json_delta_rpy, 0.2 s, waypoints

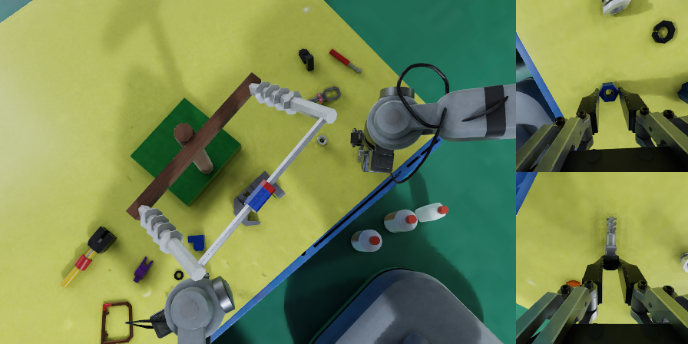R 480 -273 24, 10 -16 -98, 72 69 -4, 20. L 461 237 22, -1 0 -100, 96 -29 -1, 23. Camera 463 91 957, 14 -13 -98, -67 -74 0

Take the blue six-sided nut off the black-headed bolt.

{"right": {"position": {"x": -1.3, "y": -0.2, "z": -9.8}, "rotation": {"roll": -0.2, "pitch": 0.3, "yaw": -0.1}, "grip": 0.00}, "left": {"position": {"x": 0.5, "y": 0.7, "z": -9.1}, "rotation": {"roll": 0.2, "pitch": 0.1, "yaw": -0.2}, "grip": 0.00}}
